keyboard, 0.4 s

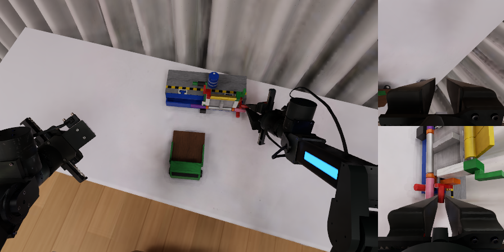R 184 684 350, -45 55 70, 7 -76 64, 10. L -275 563 211, 7 70 71, -57 -56 61, 16. Camera 763, 0 92 39, 100 0 0

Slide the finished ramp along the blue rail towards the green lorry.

R> a4 w3 k4 x10
